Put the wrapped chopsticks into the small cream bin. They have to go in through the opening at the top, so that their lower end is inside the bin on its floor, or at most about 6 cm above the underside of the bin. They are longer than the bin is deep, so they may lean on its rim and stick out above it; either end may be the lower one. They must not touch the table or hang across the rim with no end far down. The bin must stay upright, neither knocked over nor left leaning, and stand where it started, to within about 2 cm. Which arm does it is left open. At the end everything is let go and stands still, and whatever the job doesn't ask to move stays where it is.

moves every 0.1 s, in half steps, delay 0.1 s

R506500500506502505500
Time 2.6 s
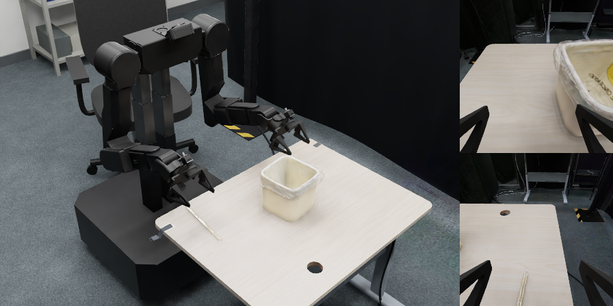C534 R484766585566533433429501430099e396780660 L568770663565537434428503430099e496780755

R516502501515502511500 L501504501
R528496499519504515492 L500506503
R542494498524506519492 L501504501
R548508503526504519487 L501504501
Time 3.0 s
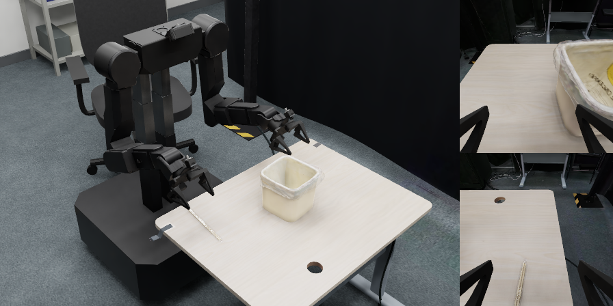C534 R485768584557552437426501433091e402780657 L568770663565537434428503430099e496780755

R545524504528504520492 L501504501
R536548503529504524487
R537556504528504523491
R530568503528506523487
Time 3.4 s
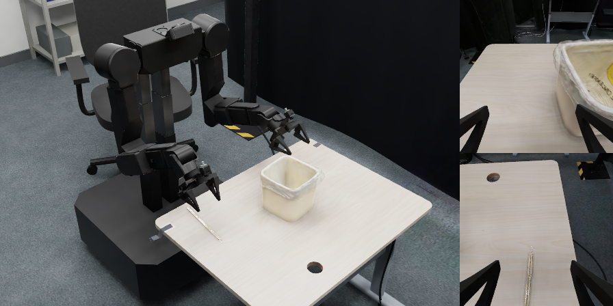C534 R490776584545572447423501437074e413780652 L568770663565537434428503430099e496780755

R527574506528504523492e530490470
R520554505521502516500e514492470
R516544501513498515495
R507542495513502515495
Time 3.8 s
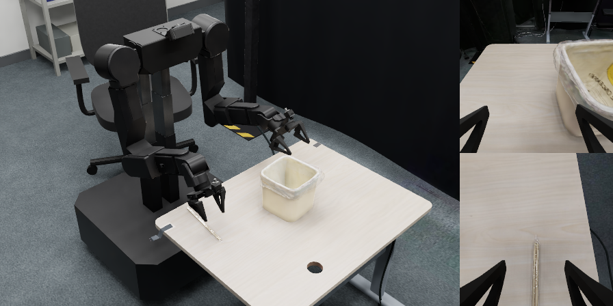C534 R493787586535584458421502439064e418779649 L568770663565537434428503430099e496780755

R507542498515502513500
R508534500512502511500
R507522498507502507500
R508518500507502507500e506492478
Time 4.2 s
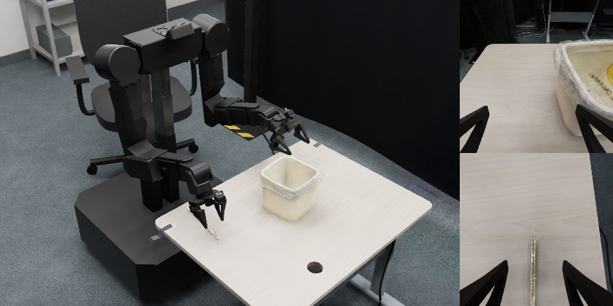C534 R493794585528589464420501440061e420778646 L568770663565537434428503430099e496780755

R508514500507502507500e506492476
R510512498506498508500
R504514496506500508500
R506516497507500507500
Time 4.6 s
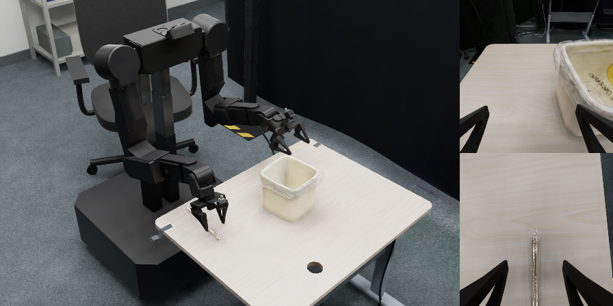C534 R494797586523592469419501441061e421777644 L568770663565537434428503430099e496780755

R504514498507502507500
R506508497506502505500
R507502498
R507498498e501496487
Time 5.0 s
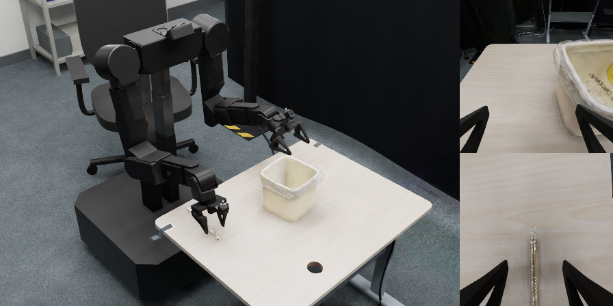C534 R493799586520594472419500442061e422777643 L568770663565537434428503430099e496780755

R507496498e498496487
R506496497
R504496496
R503498497
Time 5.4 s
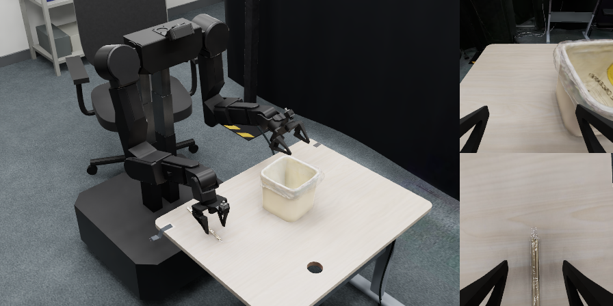C534 R494799586520594472418500442061e422776642 L568770663565537434428503430099e496780755

hold
hold
hold
hold
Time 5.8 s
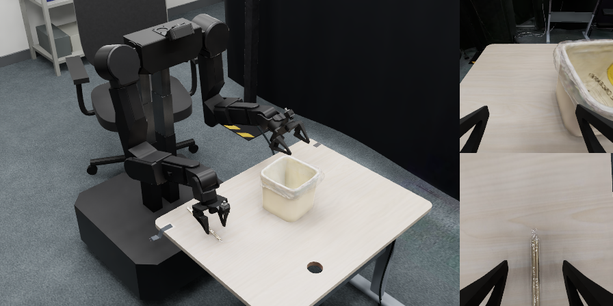C534 R494799586520594472418500442061e422776641 L568770663565537434428503430099e496780755

hold
R501506501499498499488
R501512499499498499488
R499514501500498500494
R497518503501498501490
R497520503501496501490
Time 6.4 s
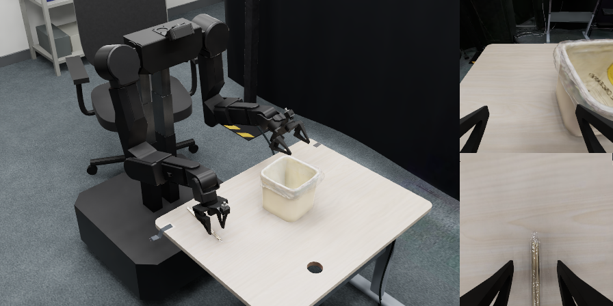C534 R495800585521594472419500442045e421776641 L568770663565537434428503430099e496780755

R496520504501498501494
R494520503
R497520506e488500495
R497520506e490500493
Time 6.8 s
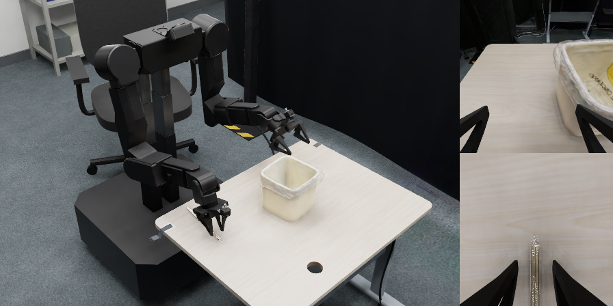C534 R495802585522593472419501441038e421776641 L568770663565537434428503430099e496780755

R492520503
R493520505
R493522507
R493526510
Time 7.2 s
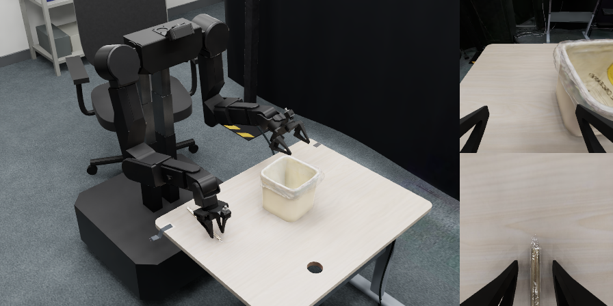C534 R495804584522593471420500440038e420776640 L568770663565537434428503430099e496780755

R491528513
R489530515
R489530515
R500500500500500500500
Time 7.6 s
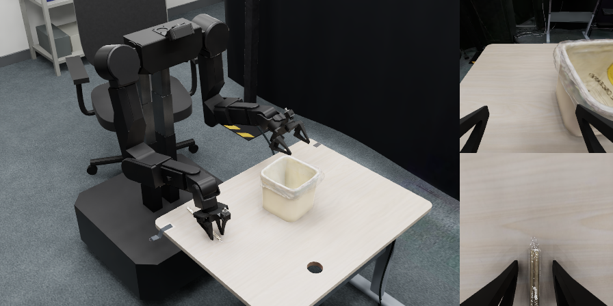C534 R495806584522593470420500440038e420776640 L568770663565537434428503430099e496780755

R500500500
hold
hold
R499502501500500500462
R499502501500500500462
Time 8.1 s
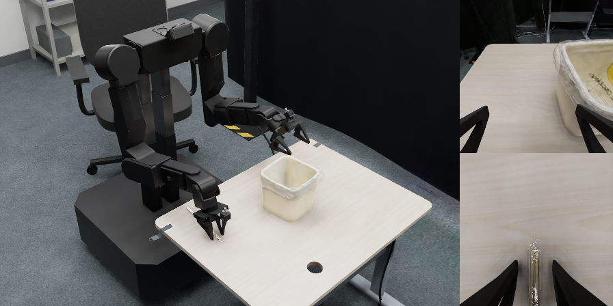C534 R495806584522593471420500440025e420776640 L568770663565537434428503430099e496780755

R499502501500500500476
R499502501500500500493
R499502501500500500493
R499502501500500500493
R503482503500496497493
R504462504500492494493
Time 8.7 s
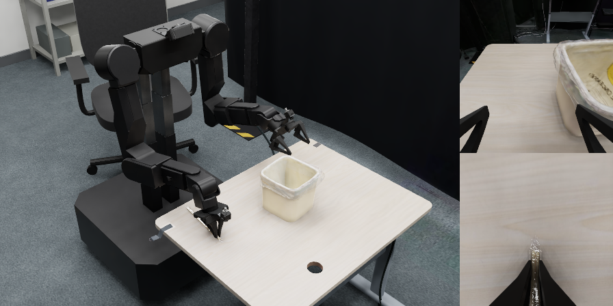C534 R495806585522593471420500440008e419776640 L568770663565537434428503430099e496780755

R514436505495482485493
R520422508490472478493
R527416511489470476493
R532418518489470476493
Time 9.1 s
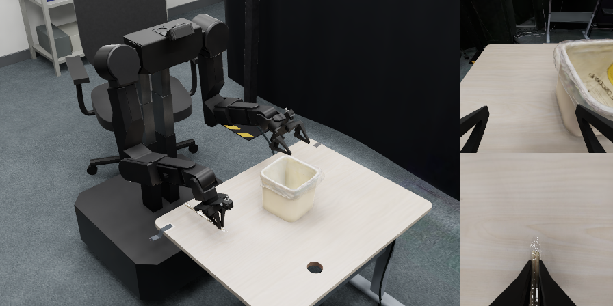C534 R499794587537589474432507427008e417775637 L568770663565537434428503430099e496780755

R544416526490470475493
R548414530490470475493e496486466
R560406533490468475493e506480457
R559402530486466477493
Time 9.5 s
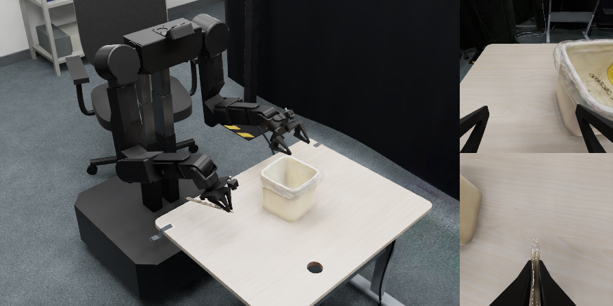C534 R508780594555581482451514414008e417773634 L568770663565537434428503430099e496780755

R567404539488468475493
R570410545490468475493
R576410550493466475493e539472460
R579408553492468476493e543466456
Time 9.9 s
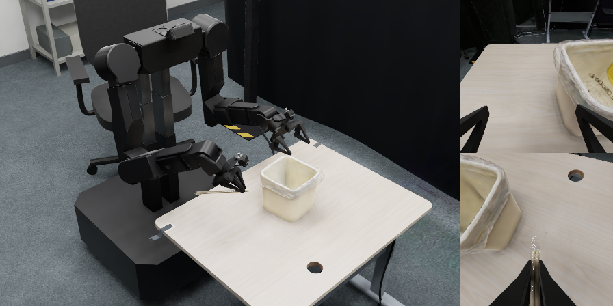C534 R521764602571570493474516405008e422769627 L568770663565537434428503430099e496780755

R576414550489468476493
R573420548492468476493
R574430549495468479493
R578430554495466479493
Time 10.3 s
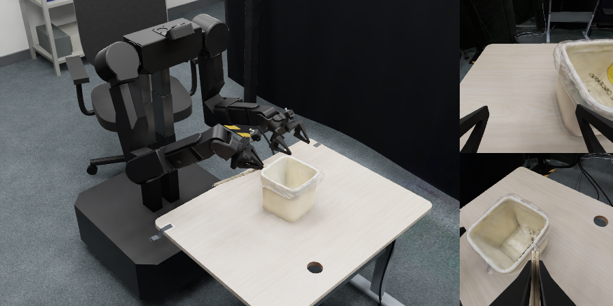C534 R535748611582558506499512401008e431763620 L568770663565537434428503430099e496780755

R575432552493468478493e557458470
R572438546495470479493e555454472
R567446545492468482493
R566448544493468480493
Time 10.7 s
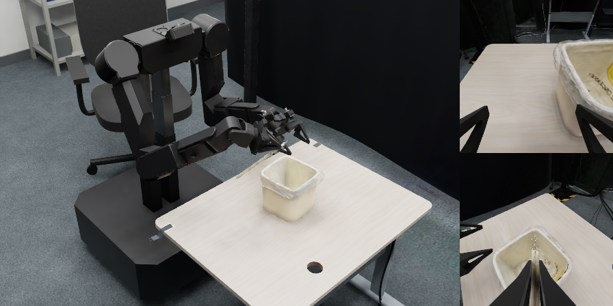C534 R549735620587545523523505403008e440756615 L568770663565537434428503430099e496780755

R553458537496474483493
R541470526498480487493
R522488517500488494493
R512496508
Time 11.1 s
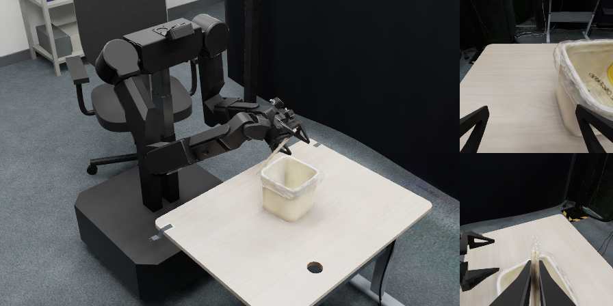C534 R557730625587537534536500407008e447750613 L568770663565537434428503430099e496780755

R503496508
R503494508
R503492508
R503492508
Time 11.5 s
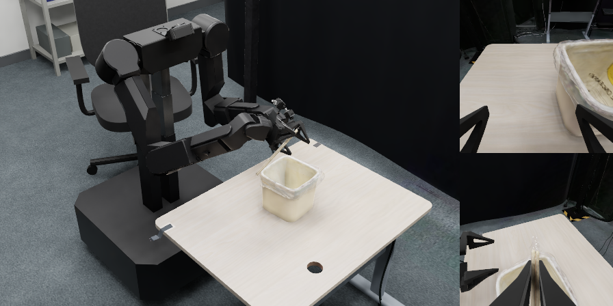C534 R557730625586537534537501407008e448749613 L568770663565537434428503430099e496780755

R502494507
R503494506
R502496504
hold
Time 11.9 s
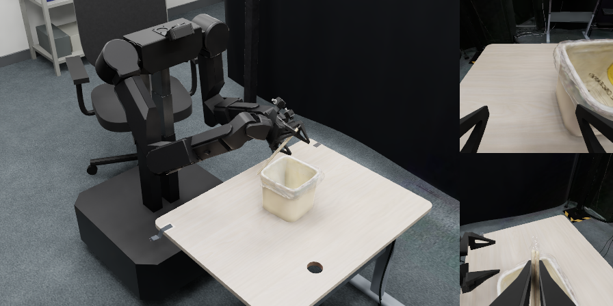C534 R557729626586537535537500407008e448749613 L568770663565537434428503430099e496780755

hold
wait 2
R522492509500500497493
R543484518503500494493
R562480527504500490493
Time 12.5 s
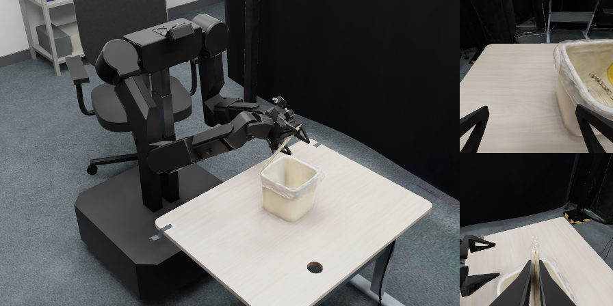C534 R561727628587534535538500407008e451748614 L568770663565537434428503430099e496780755

R568484527505500488493
R562496521507500493493e538468502
R546532512507500490493e514486499
R531564504505500486493
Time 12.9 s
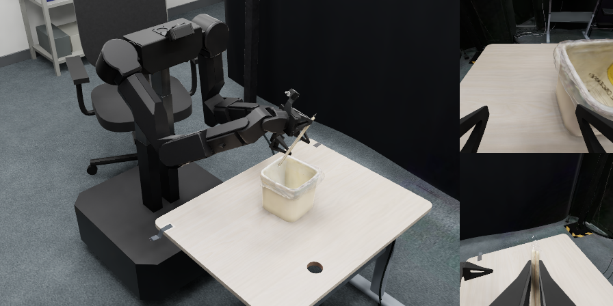C534 R573722634590521538539499408008e458744616 L568770663565537434428503430099e496780755

R518576495507502493493
R501594496508502500493
R488590495506502497493
R481592494506502500493e467526497
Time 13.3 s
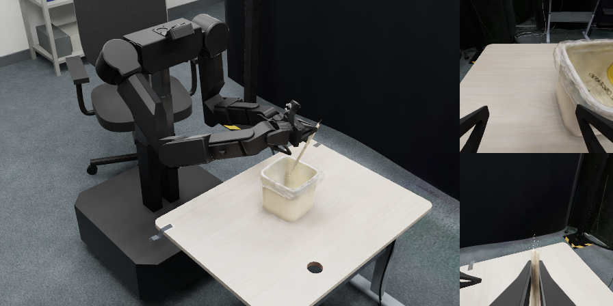C534 R576733634592511538539498408008e457746617 L568770663565537434428503430099e496780755

R480596487e467518492
R482590481499502507493
R487578485500502506493
R488566492
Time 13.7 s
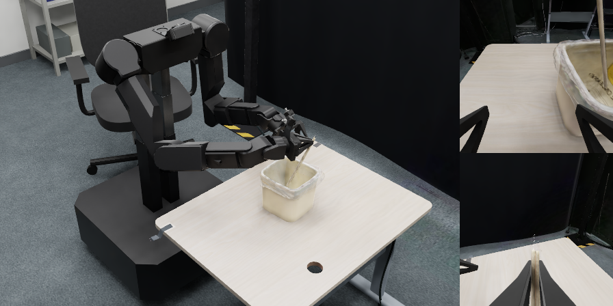C534 R574745633592510539539499408008e454748616 L568770663565537434428503430099e496780755

R488554492500502506493
R488548489500502506493
R488544489
R488546489
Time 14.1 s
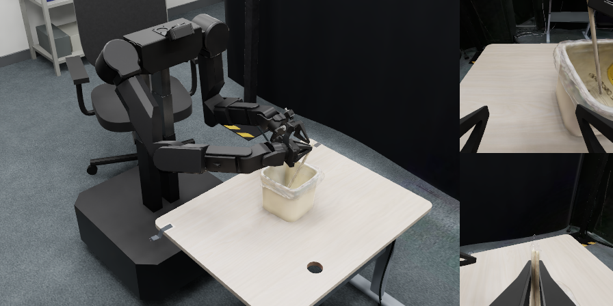C534 R573750633592510539539499408008e453749617 L568770663565537434428503430099e496780755

R487546491500502506493
R487542491
R488540489
R488540489e487500491
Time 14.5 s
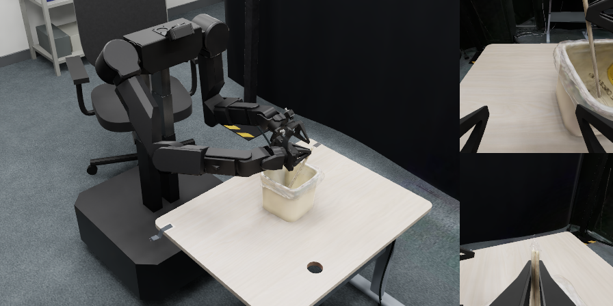C534 R573753633592510539539500408008e452750617 L568770663565537434428503430099e496780755

R488538492e487500491
R488530489497502506493
R492516488
R494514492
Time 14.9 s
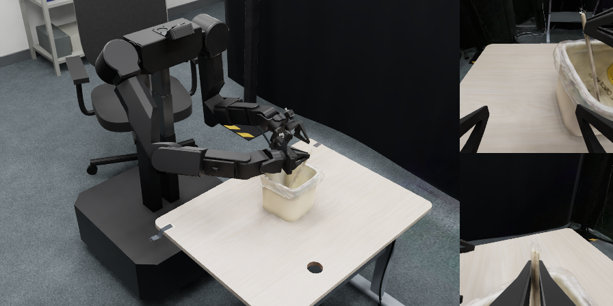C534 R572757633591511539539500408008e451749616 L568770663565537434428503430099e496780755

R494514492
R494514492
R494510492
R497508494
R499506499
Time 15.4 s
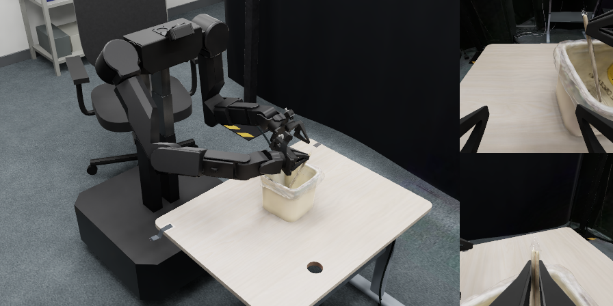C534 R571757632592512538539500408008e451749615 L568770663565537434428503430099e496780755

R499506501
R499504501
hold
hold
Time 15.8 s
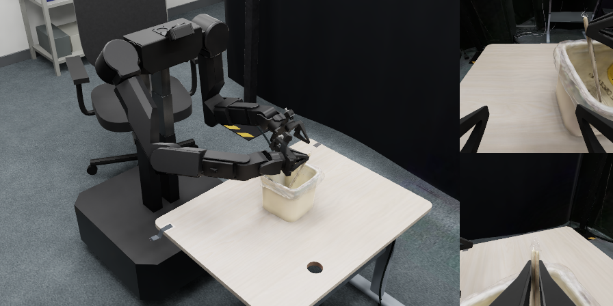C534 R571758632592512538539500408008e451750615 L568770663565537434428503430099e496780755

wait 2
R500500500500500500518
R499500499500500500518
R494496497500500500535
R491494495500500500523
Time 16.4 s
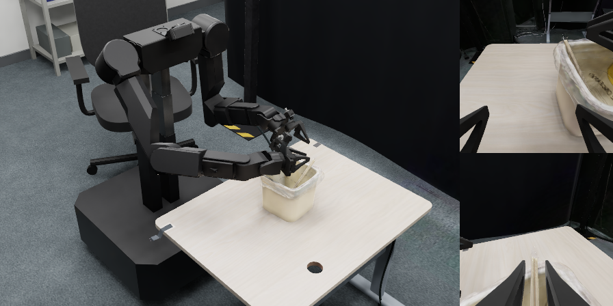C534 R571758632592513538538500408032e450750615 L568770663565537434428503430099e496780755

R468478487501500499518
R450458481500500497508
R434442472500500494505
R429434471500500494500
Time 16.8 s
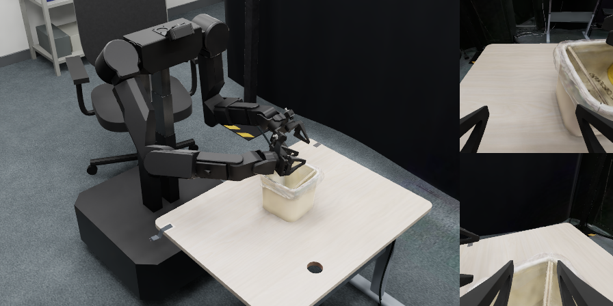C534 R562755628591515538538501408049e443752613 L568770663565537434428503430099e496780755

R445442480498500493500
R460452491498498493500
R482470499
R492482500
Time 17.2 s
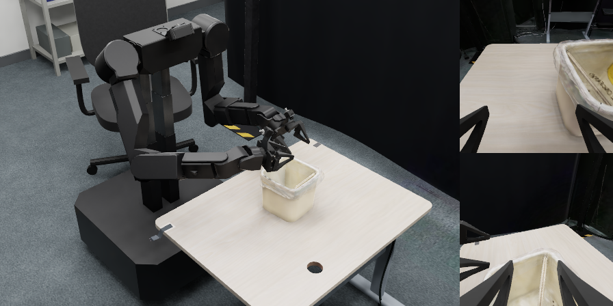C534 R554748625592513538538500408049e435753610 L568770663565537434428503430099e496780755

R497490500
R497490500
R497490500
R497490500
R499494499
